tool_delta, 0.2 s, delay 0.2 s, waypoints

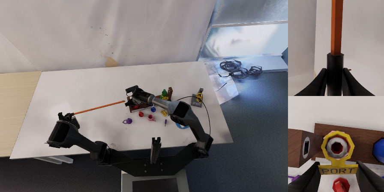R -76 923 503, -11 95 28, 92 -1 39, 47. L -524 912 401, -14 43 89, 12 90 -42, 20. Camera 1031, -2 86 52, 100 3 0

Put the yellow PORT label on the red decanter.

R493500505500501501495 L500499500500500501480
